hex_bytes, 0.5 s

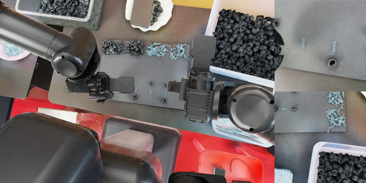R 61 670 80, 2 98 20, 99 0 -13, 94. L -235 802 86, -1 100 0, -3 0 -100, 15. Camera 850, -16 98 10, 99 16 0

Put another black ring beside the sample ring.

8008008008008008000008D286C80B800800800EC2
